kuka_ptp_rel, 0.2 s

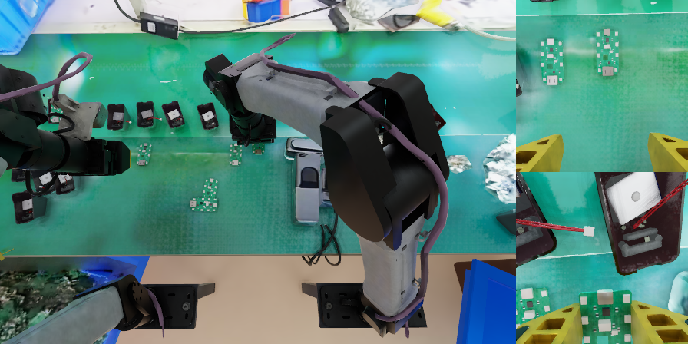R joints 36 124 97 -57 14 35, 372 -3 44, 21 -14 -97, 0 -99 15, 30. L joints 19 75 55 -51 7 17, 273 304 126, 36 0 -93, 1 -100 0, 57. Camera 57 -3 561, 40 0 -92, 0 -100 0

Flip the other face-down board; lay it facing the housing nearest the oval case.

R: PTP_REL {A1 -0.26, A2 0.71, A3 -0.19, A4 0.94, A5 0.02, A6 -0.35}
R: GRIP(24.2)
L: PTP_REL {A1 -0.01, A2 0.11, A3 0.11, A4 -0.08, A5 0.04, A6 -0.19}
L: GRIP(57.3)
